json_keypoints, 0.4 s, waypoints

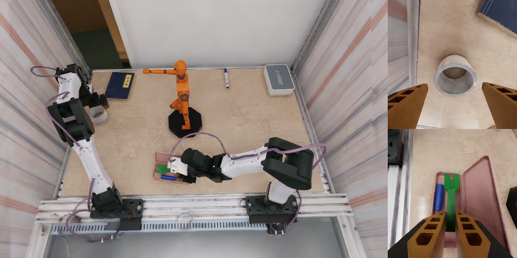R 137 62 52, 23 64 -74, 97 -16 16, 14. L 439 461 67, 2 0 -100, 33 -94 0, 93. Camera -171 4 939, 50 -1 -87, -2 -100 0
{"right": {"points": [110.0, -15.0, 140.1, 121.1, 64.3, 49.1, 153.9, 58.8, 54.6]}, "left": {"points": [436.4, 460.8, 187.3, 457.2, 408.1, 67.5, 420.0, 514.4, 67.2]}}

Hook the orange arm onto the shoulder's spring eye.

{"right": {"points": [112.9, -15.7, 125.4, 128.9, 64.7, 37.2, 148.5, 61.4, 40.0]}, "left": {"points": [439.6, 461.3, 160.9, 457.8, 408.1, 40.8, 421.3, 515.2, 41.1]}}
